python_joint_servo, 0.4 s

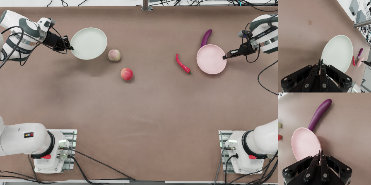R joints 0 24 -9 -127 56 136 -69, 528 -509 47, 8 52 -85, 27 -83 -49, 6. L joints 9 11 -7 -131 -46 138 21, 543 448 146, 13 -49 -86, 25 -82 51, 5. Camera -44 29 1042, 32 1 -95, 0 -100 -1
right.servo_j([0.006, 0.416, -0.153, -2.215, 0.977, 2.368, -1.209])
right.gripper.move(0.006)
left.servo_j([0.160, 0.192, -0.121, -2.291, -0.805, 2.400, 0.361])
left.gripper.move(0.005)

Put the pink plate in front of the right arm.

right.servo_j([-0.011, 0.366, -0.283, -2.207, 0.836, 2.316, -0.824])
right.gripper.move(0.000)
left.servo_j([0.308, 0.224, 0.002, -2.253, -0.682, 2.237, 0.613])
left.gripper.move(0.000)
